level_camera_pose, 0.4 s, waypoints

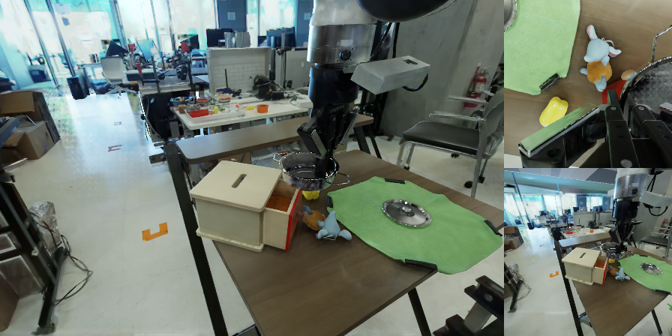R 127 201 403, 1 100 3, -78 3 -63, 9. Camera 369, -1 46 89, 100 3 0
R532550351501600503422503437009

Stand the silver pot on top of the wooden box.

R510551363500600500424500436000
